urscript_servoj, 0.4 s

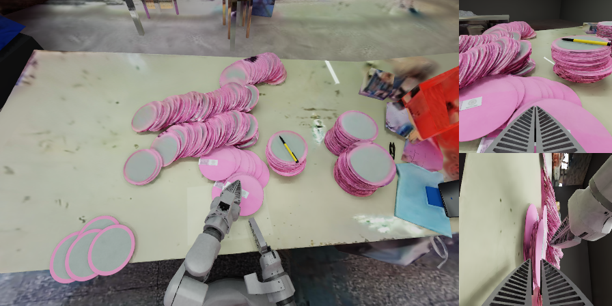R joints -35 -51 -74 -107 -27 -46 -29, 578 -147 45, 96 17 -21, 20 3 98, 13. L joints 25 -4 27 -70 -5 33 -6, 730 -115 67, 73 -46 -50, -53 -85 0, 0. Base. Camera 521 -37 777, 44 -8 -89, -14 -99 2
servoj([-0.6083, -0.8957, -1.2978, -1.8683, -0.4791, -0.8054, -0.5056]) # right
rq_move(228) # right
servoj([0.4405, -0.0734, 0.4791, -1.2147, -0.0790, 0.5843, -0.0994]) # left
rq_move(255) # left
set_base([0.000, 0.000, 0.0000])

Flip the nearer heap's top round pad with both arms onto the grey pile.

servoj([-0.6042, -0.8934, -1.2978, -1.8571, -0.4758, -0.7984, -0.5046]) # right
rq_move(230) # right
servoj([0.4297, -0.0741, 0.4802, -1.1976, -0.0828, 0.5761, -0.0981]) # left
set_base([0.000, 0.000, 0.0004])
